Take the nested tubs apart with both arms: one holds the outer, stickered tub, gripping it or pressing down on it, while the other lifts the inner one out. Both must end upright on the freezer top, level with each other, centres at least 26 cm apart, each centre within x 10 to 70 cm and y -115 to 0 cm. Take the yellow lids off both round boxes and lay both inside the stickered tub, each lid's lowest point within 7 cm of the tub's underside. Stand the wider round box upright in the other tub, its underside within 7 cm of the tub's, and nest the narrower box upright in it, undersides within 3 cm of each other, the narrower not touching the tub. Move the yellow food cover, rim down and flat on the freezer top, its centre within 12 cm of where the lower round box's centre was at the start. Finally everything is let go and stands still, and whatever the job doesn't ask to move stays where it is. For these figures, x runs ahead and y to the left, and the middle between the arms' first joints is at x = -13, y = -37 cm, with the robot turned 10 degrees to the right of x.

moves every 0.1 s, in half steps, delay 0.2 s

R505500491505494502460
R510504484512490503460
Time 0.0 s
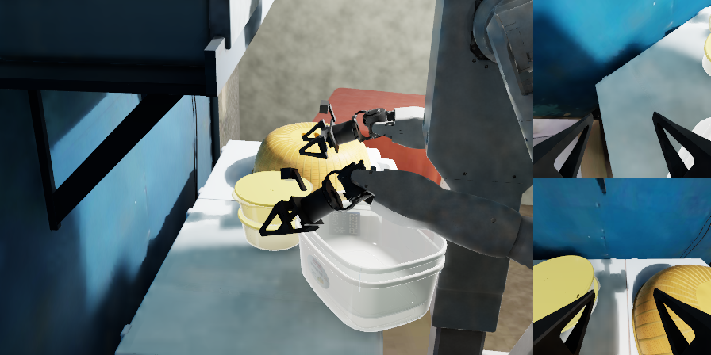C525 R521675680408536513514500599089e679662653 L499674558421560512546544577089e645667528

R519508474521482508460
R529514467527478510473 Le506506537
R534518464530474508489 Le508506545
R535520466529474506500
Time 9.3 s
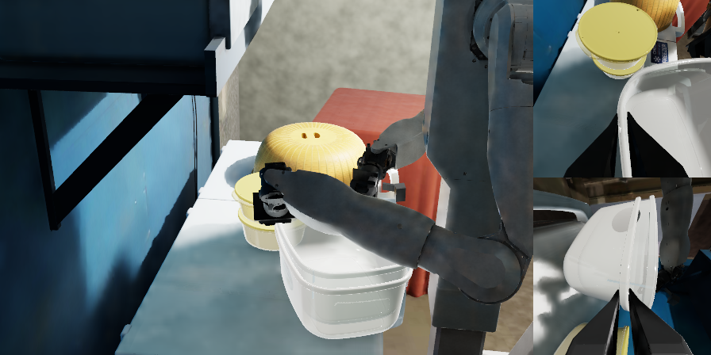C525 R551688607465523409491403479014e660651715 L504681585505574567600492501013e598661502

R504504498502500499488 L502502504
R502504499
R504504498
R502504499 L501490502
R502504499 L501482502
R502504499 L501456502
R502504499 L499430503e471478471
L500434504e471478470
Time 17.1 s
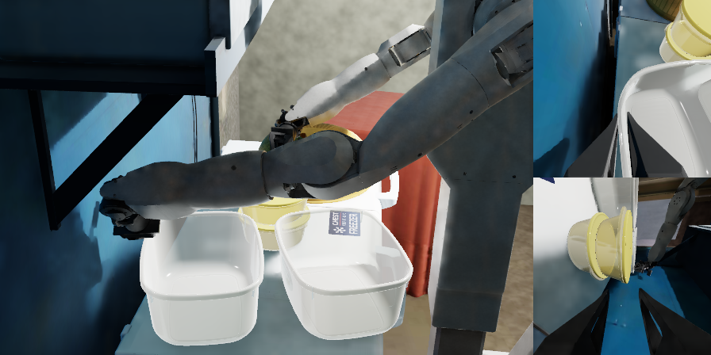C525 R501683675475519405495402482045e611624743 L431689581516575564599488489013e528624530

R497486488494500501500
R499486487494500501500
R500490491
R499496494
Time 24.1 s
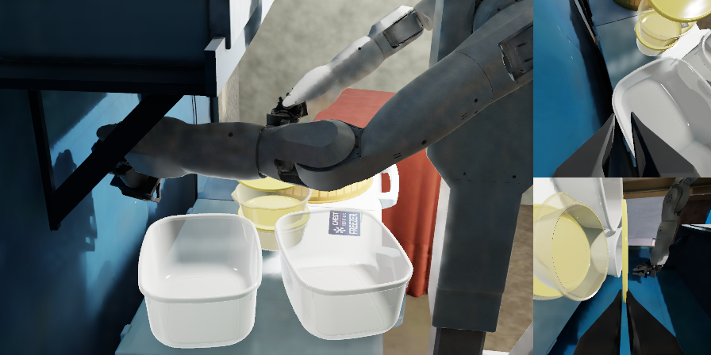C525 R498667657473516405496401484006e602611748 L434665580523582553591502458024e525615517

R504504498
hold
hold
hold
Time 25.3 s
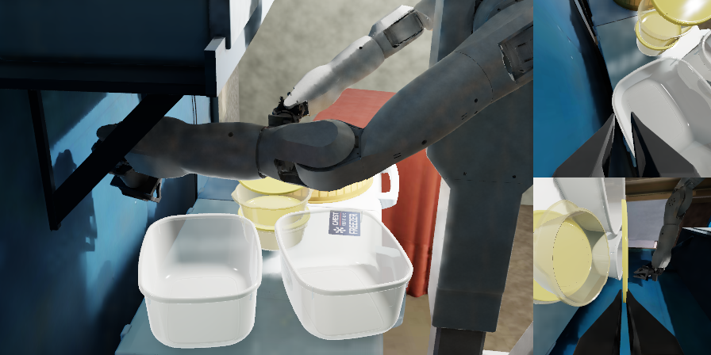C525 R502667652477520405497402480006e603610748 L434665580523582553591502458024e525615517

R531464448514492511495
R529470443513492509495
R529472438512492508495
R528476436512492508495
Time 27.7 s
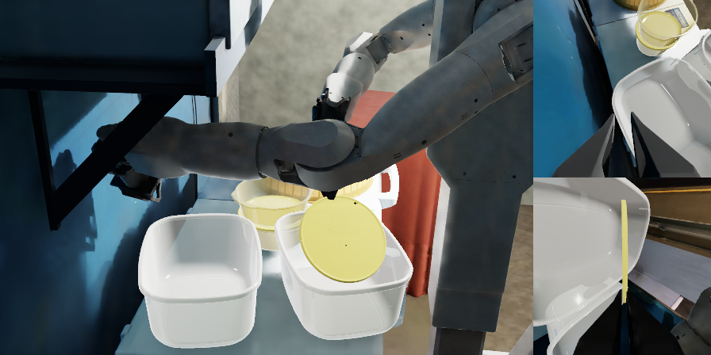C525 R533666574498565424527427437006e570626719 L434665580523582553591502458024e525615517

R506556466505496502495e501538460
R505564478e518544472
R508578490
R509568491
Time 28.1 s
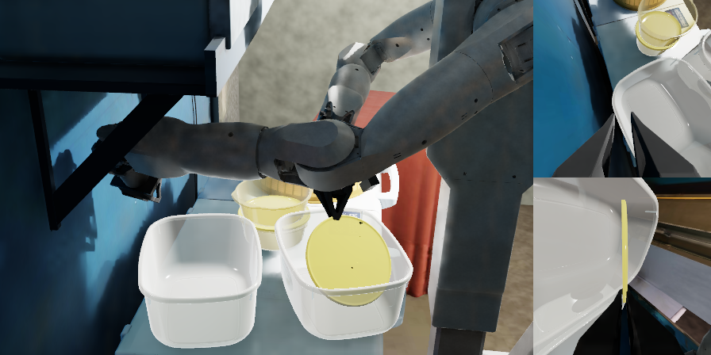C525 R534675566499568427532431435006e567631710 L434665580523582553591502458024e525615517

R504556494
R494544505509500505514
R488544521520500510507e509514491
R485544529526500512510e509514491
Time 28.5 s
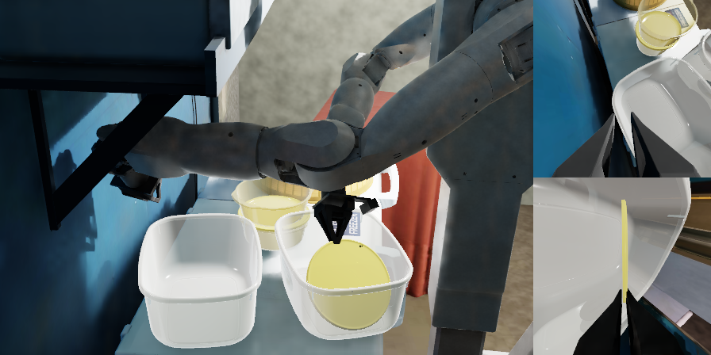C525 R535688566499570429531433433008e570636708 L434665580523582553591502458024e525615517

R489542523523502511500
R492550521525500511509
R491550518526500512507
R489550514524500513510e508524474
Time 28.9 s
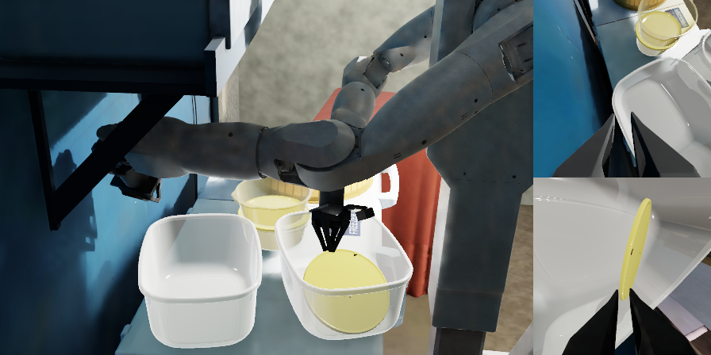C525 R533698572493582443536449422020e571639705 L434665580523582553591502458024e525615517

R487548510524500513508e515530471
R495556509519500509507
R505564506513498505500
R499530507508500503500
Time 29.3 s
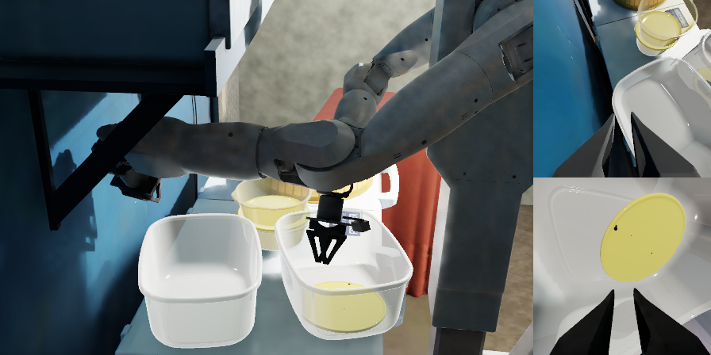C525 R530708575484589458540466415030e571642701 L434665580523582553591502458024e525615517

R493496508e520514500
R496454502e516510506
R502432495497502499500
R515420491491498495500
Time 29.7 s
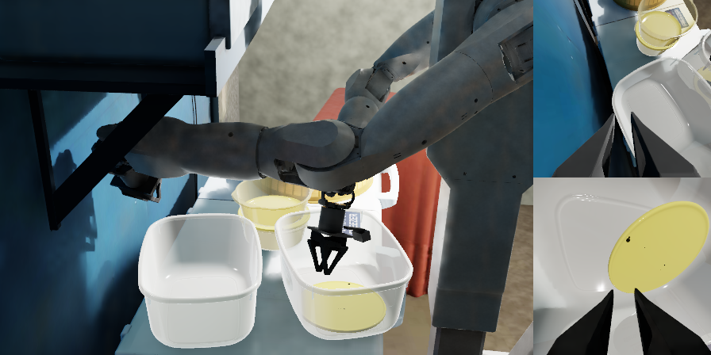C525 R528708575483590461540470413031e572644699 L434665580523582553591502458024e525615517

R502408490487500495500
R491400495485502496500
R495402494482500495500
R501444497489500496500
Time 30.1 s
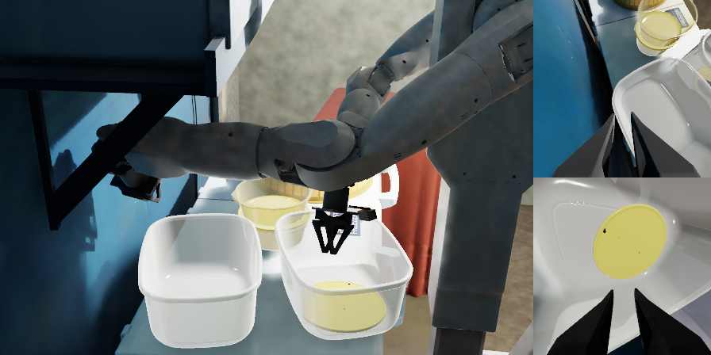C525 R532691572488587453539461417031e572643701 L434665580523582553591502458024e525615517

R497484503
R498502505
R499504503
R499502503
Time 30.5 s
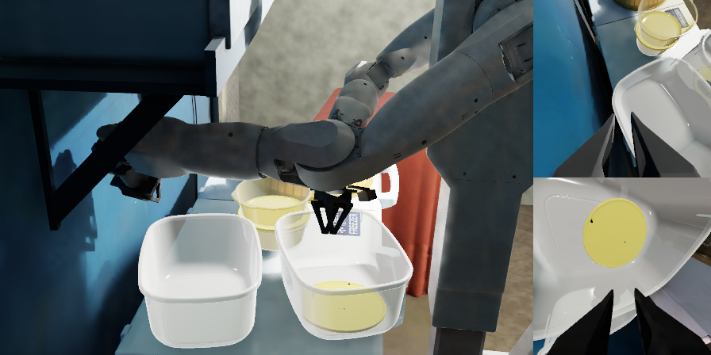C525 R532683571489585448539456419031e571641703 L434665580523582553591502458024e525615517

R499502503
R497502503
hold
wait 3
R504492509498504501515
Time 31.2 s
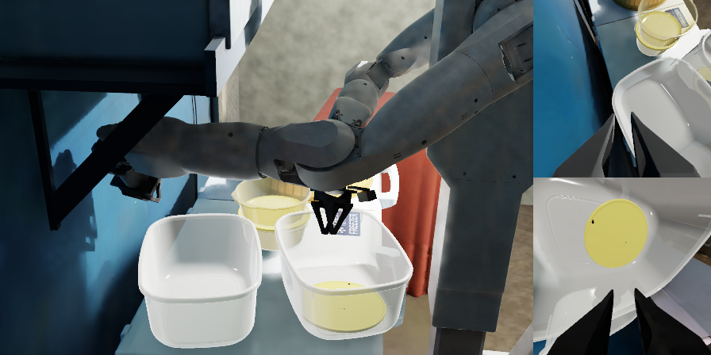C525 R532683571489585449538456419031e572641704 L434665580523582553591502458024e525615517

R507484521494508501515
R511474543489514501508
R514468555487518500500
R517472565487520500500
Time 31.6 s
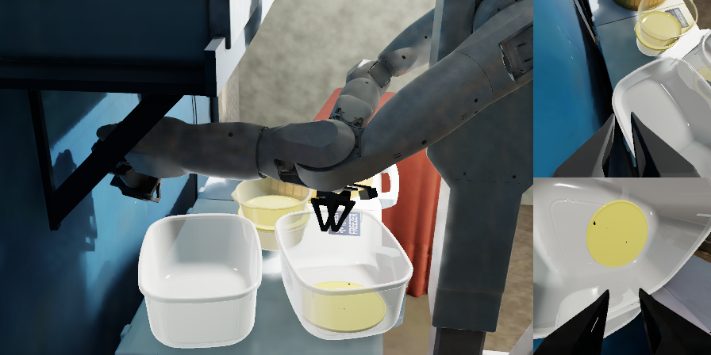C525 R533681575486583446534453419045e575640708 L434665580523582553591502458024e525614517

R519478566485520500500 Le495484489
R523484569485520500500 L511502506499502503506e503488474
R522490571487520500500 L520500506499504507506
R520496572487518500500 L541506516500506513500
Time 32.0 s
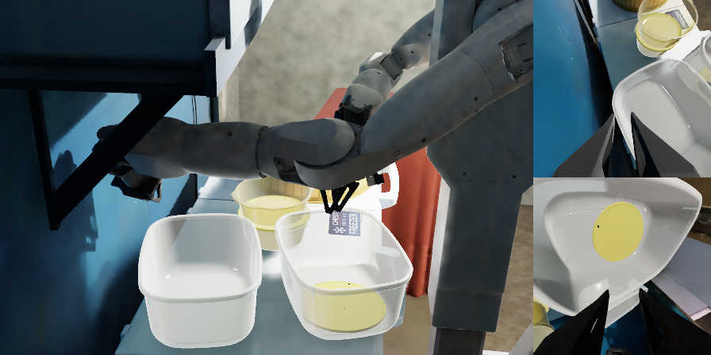C525 R536675587478577440523444420045e587637722 L435666581523582552590502457027e526614515

R520498572485518500500 L562524520498510514500
R519502575485518500500e592472561 L576532522495514513500
R519506575487518500500e590468557 L574530523496514511500
R523512573487518500500 L573520524496514511500
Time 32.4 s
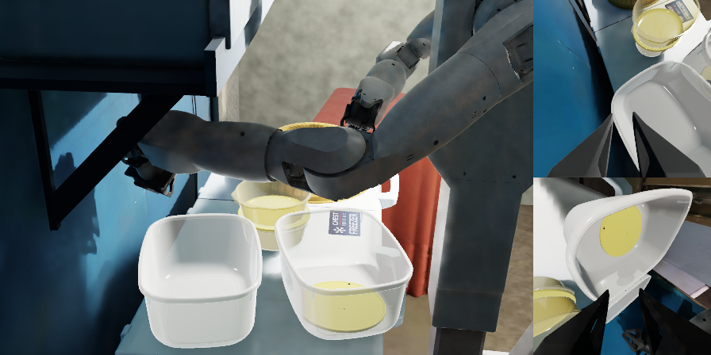C525 R539674601470569434514435425045e603632734 L444665585516584551586513451029e531615506

R522514571485518500500 L571514525496516511500
R517516574485518500500 L571512525498518510500
R513518576487518500500 L569510525497516508500
R514520573487518500500 L573512524496518506500
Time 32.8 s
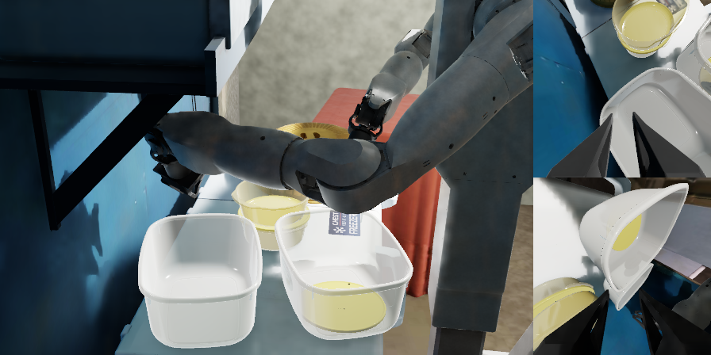C525 R542675614461560431505426433045e618624744 L456666591514586548579520442029e536617499

R511522572485518500500 L575512525496520506500
R509526573485518500500 L573508526499520507500
R506528574485520500500 L573508524498522505500
R503530573485520500500 L573510524495522504500
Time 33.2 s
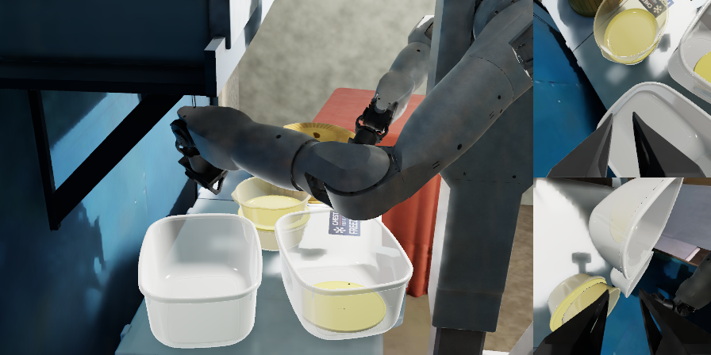C525 R544678627452551429499418442045e629615750 L470666596514588545569523432029e539618495

R501532570485518500500 L572510526495522504500
R496534568483520501500 L575510529495522504500e512516501
R492532568481520502500 L574514527495524503500e509518505
R487536563480520500500 L578522530496524500500
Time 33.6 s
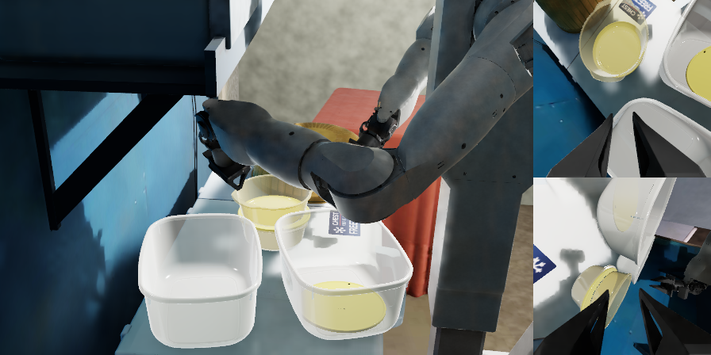C525 R544683640442541430493411455045e636610753 L482666601515591539557525421029e540619493

R482538561480520500500 L575520534494524501500
R472538555479522503500e516526488 L573520534495524503500
R466538551479522503500e514536483 L571524535495524503500
R482528524485514500500 L546518523496516500500
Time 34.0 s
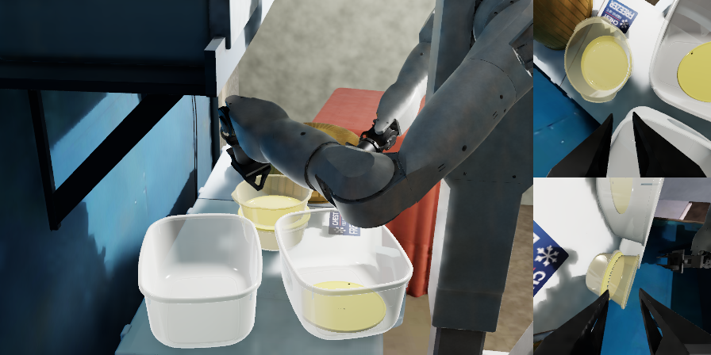C525 R540690654431530434489406469045e639610753 L495669605518593533543522413029e541621494

R485528511488510497500 L541522521495514498500
R474518510485512500500 L540526519496512500500
R467518515486514502500 L541528521496512500500
R479512507492508502500 L534520517497510499500
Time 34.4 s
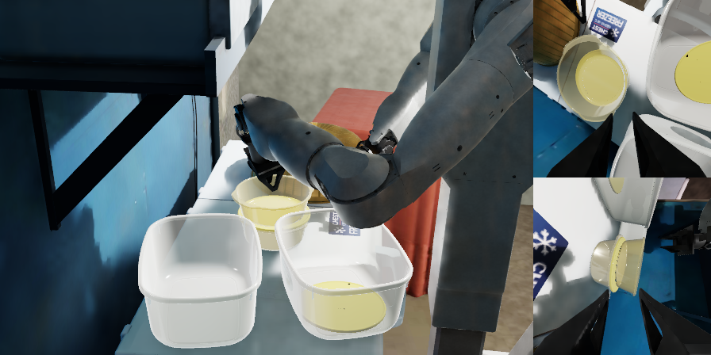C525 R535694659424522439487403481045e640615750 L501672609519594527534520408029e541623497

R484508499494504501500 L526522512497508499500
R479506497494504501500 L522524510497506499500
R477506498494504501500 L519524509
R480504496495504503500 L522524510498504496500
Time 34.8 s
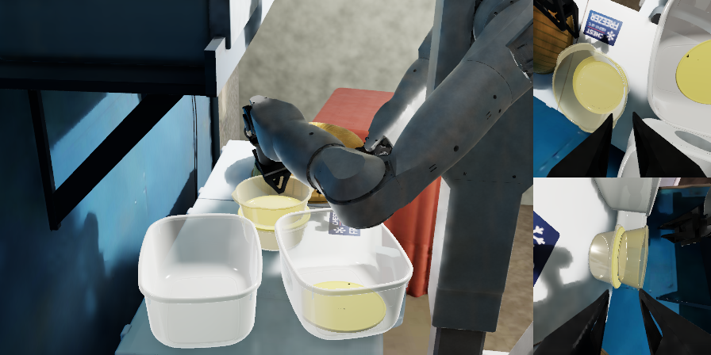C525 R531697661421519441486402486045e639619748 L505675612519595525529519406029e540624499

R482502495 L519522507
R481502498496502502500 L517522508497504499500
R481502498496504500500 L519522507e494496505
R481498498 L519520509498504496500e494496505
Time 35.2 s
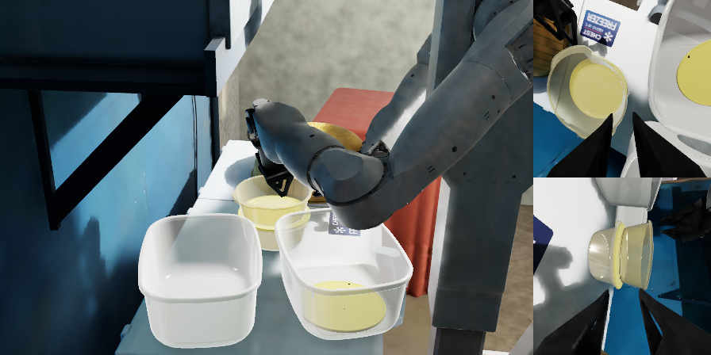C525 R529699660420518442486402489045e638622746 L507678613519595523527518405029e540625500

R488496497 L511510504
R493494499 L504502505
R494496501 L508502503
R494496501 L510504502
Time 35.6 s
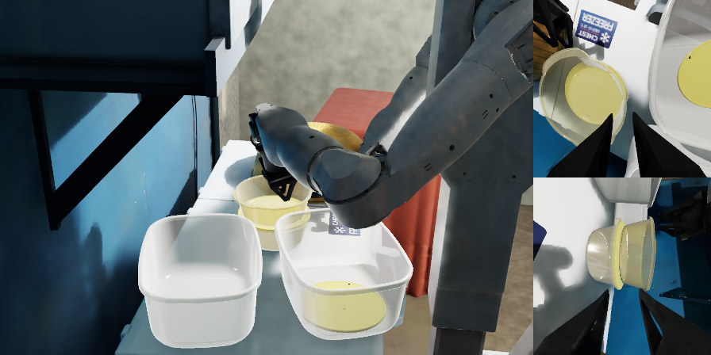C525 R527699660420517443486401490045e637624746 L508680613520595522526517405029e540625501

R494496501 L510506502
R496496500 L510506502
L507504501
L505502502
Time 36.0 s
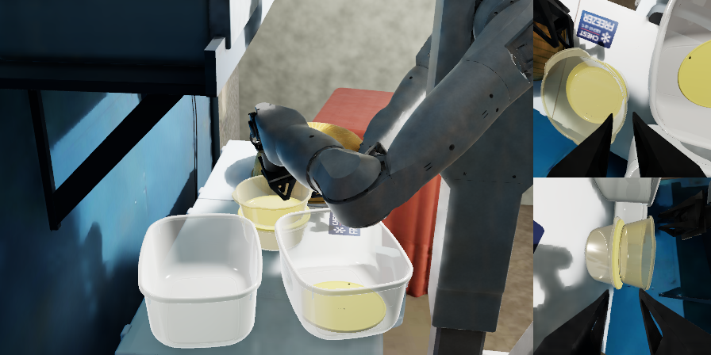C525 R527699660419517443486401490045e637624746 L508680614521595522526517405029e540625501

hold
hold
hold
hold
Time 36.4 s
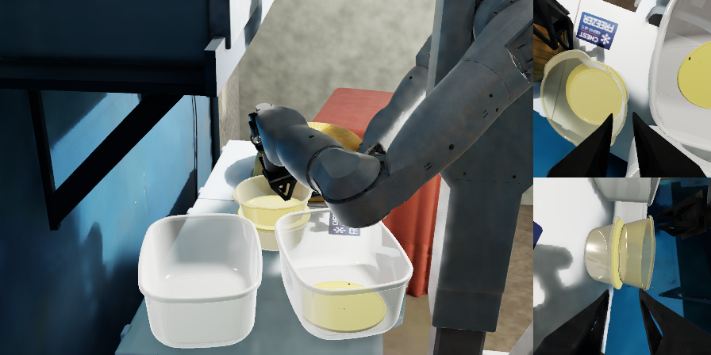C525 R527699660419517443486401490045e637624745 L509680614521595522526516405029e540625501

L503522501
L503542503
L503554505
L504556505
L502532504500500500471
L501510502501500502471
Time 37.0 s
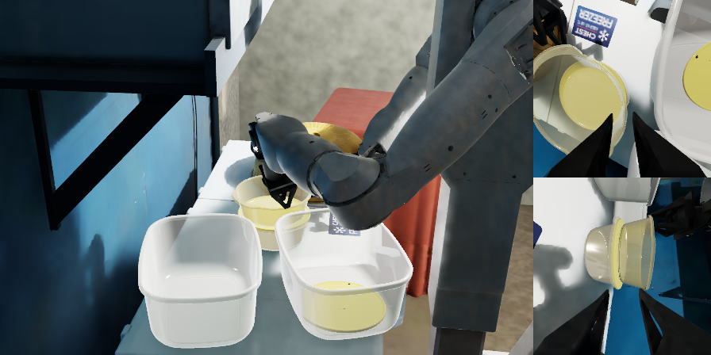C525 R527699660419517443486401490045e637624745 L509689615522595522526516405029e541627502

L500502500501500502485
L498502496498500501493
L499500498500500500493
L497500499500500500493
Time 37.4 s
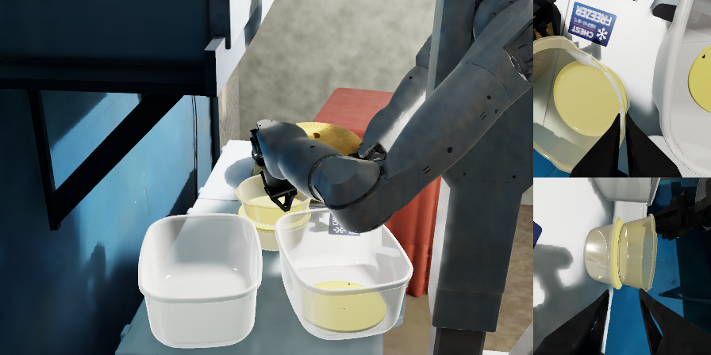C525 R527699660419517443486401490045e637624745 L510691615521595522526516405008e541628503

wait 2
L500488500
L500474500
L490454487
L477436478503496503493
L469442470502496504493
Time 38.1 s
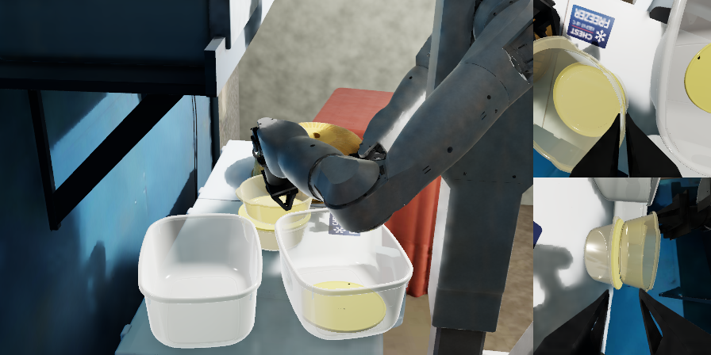C525 R527699660419517443486401490045e637624745 L511687615523595522525516404008e541627502

L467452458501494502493
L469456453
L474460457500496500493
L466464450
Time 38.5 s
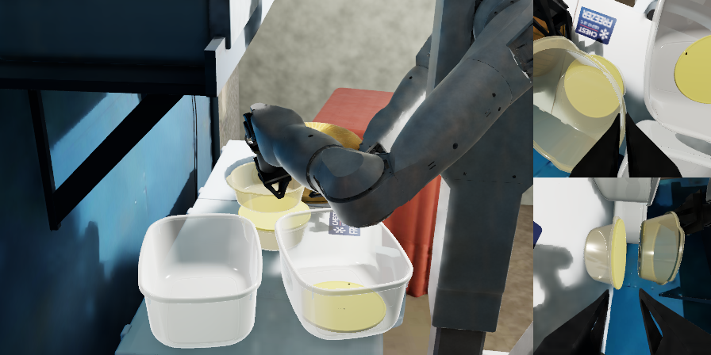C525 R527699660419517443486401490045e637624745 L505677608521595524527518405008e540622497

L465464448501496502493
L464470442503496501493
L462476436501494502493
L463484434500494500493
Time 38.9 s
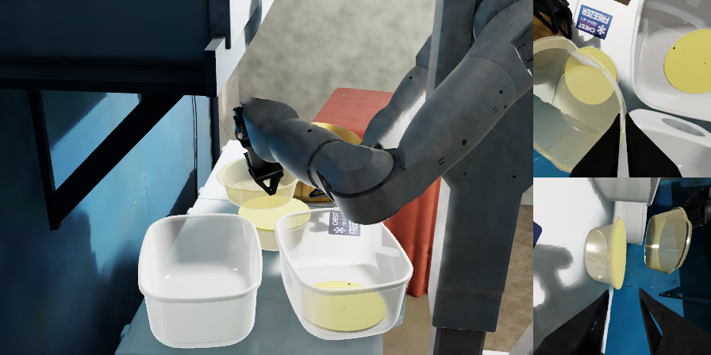C525 R527699660419517443486401490045e637624745 L499670598520595525529518406008e542617490

L463486434
L462488432500494500493
L464490431500494500493
L464494433499494498493
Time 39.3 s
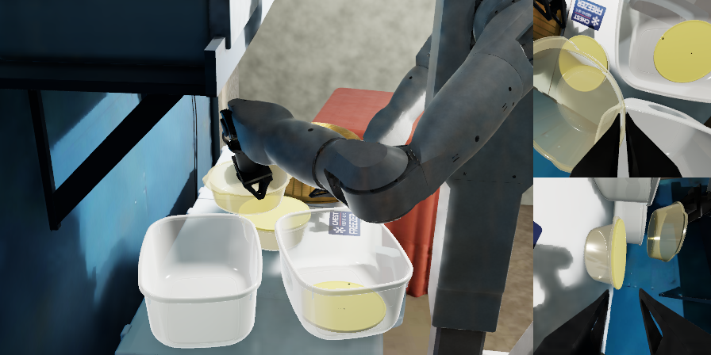C525 R527699660419517443486401490045e637624745 L492668586519595525532518407008e545613483

L463496434
L463496434500494500493
L464496433
L464498433500494500493
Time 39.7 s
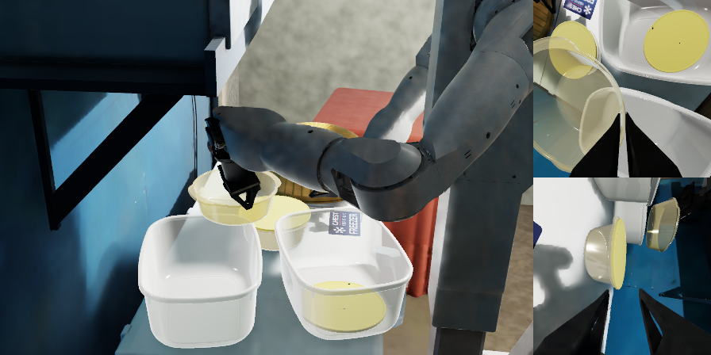C525 R527699660419517443486401490045e637624745 L485668573519595525534518408008e548609478

L465498435
L463498435500494500493
L462496436500494500493
L461494434500494500493
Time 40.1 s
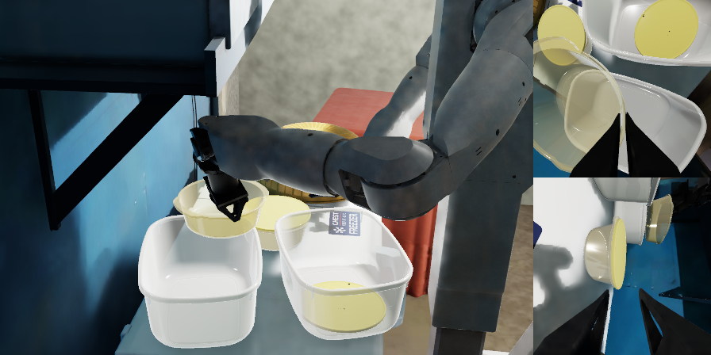C525 R527699660419517443486401490045e637624745 L479669560519595525537517409008e550607474

L463494435498494501493
L477494460
R494504483 L484512474
R490506469 L487528482
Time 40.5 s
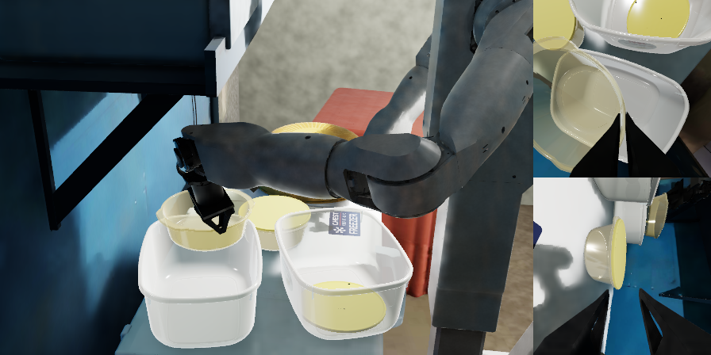C525 R527699660419517443486401490045e637625745 L473669548518595525541516410008e552605472

R489506463 L487532482
R490504474 L498532490
R491506486 L500528500
R492508493 L502524504
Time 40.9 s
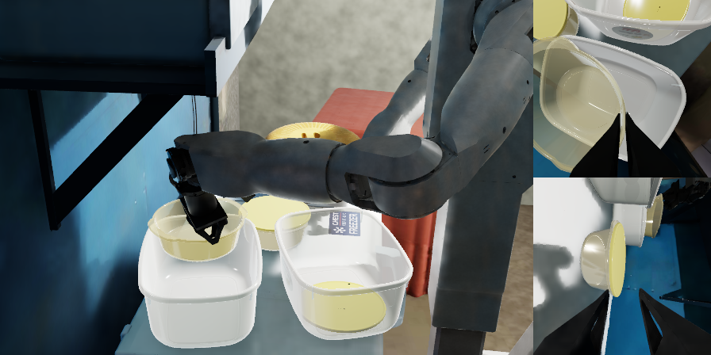C525 R524699654419516443486401492045e636627743 L470673544517595525541516410008e552606472

R493506494 L501520506
R495506494 L500516504
R496506491 L499516503
R496506491 L501516502
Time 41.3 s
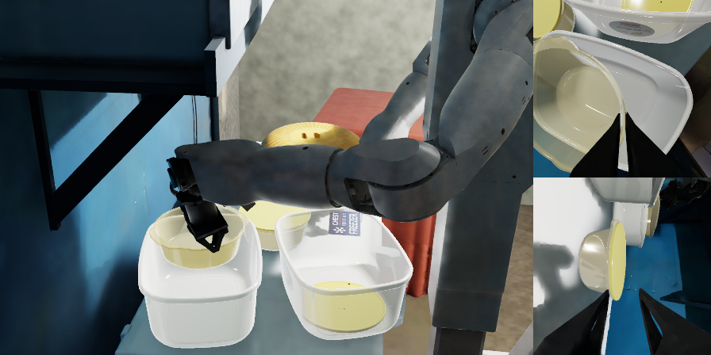C525 R522700654419516443486401491045e635629742 L471677544517595525540516410008e552607473

R497506493 L501516502
R498504496 L501510502
R501504497 L499504503
R504504498
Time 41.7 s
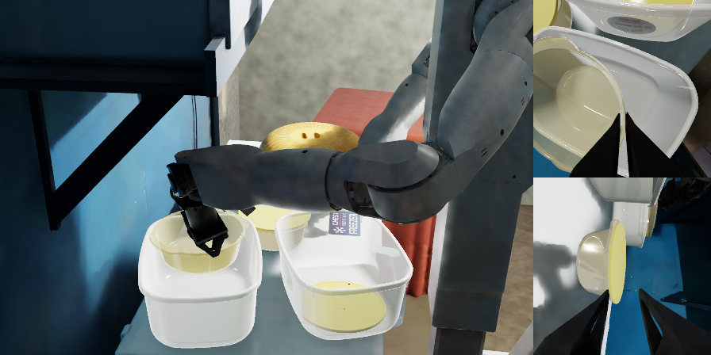C525 R521700652419516443487401491045e634630741 L470680544517595525541517410008e552608473

R504504498
R504504498
R502502499
hold
hold
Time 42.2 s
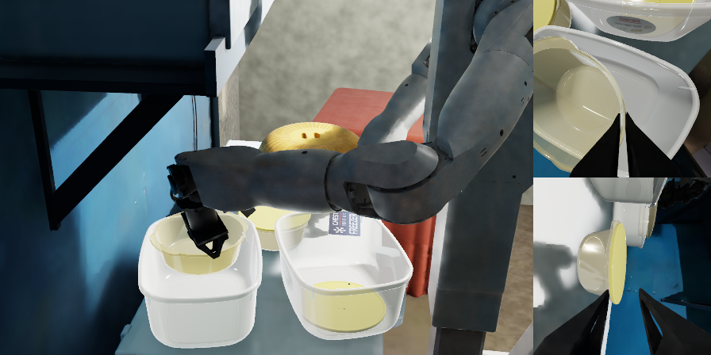C525 R522701652419516443486401491045e634630741 L471680544517595525540516410008e552608474

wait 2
R495506494 L503514503
R490510489 L504528505500498500493
R490506487 L506550504
R490500489 L508566503
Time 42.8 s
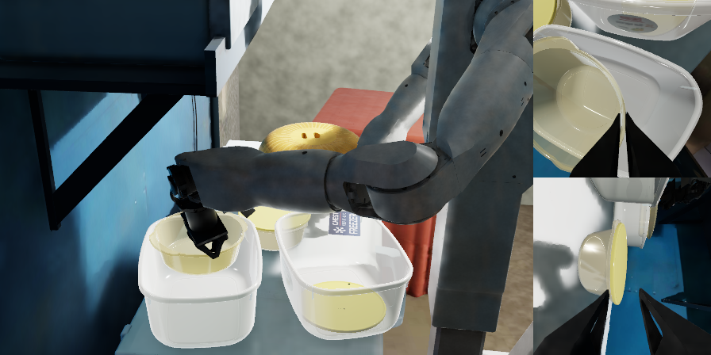C525 R521702652419517443486401490045e633631741 L470682545516595526541517410008e552609474

R493498494498500501493 L507576501
R495498498498500501493 L505576502
R497500499500500500488 L503570503
R495498498501500502493 L503566503
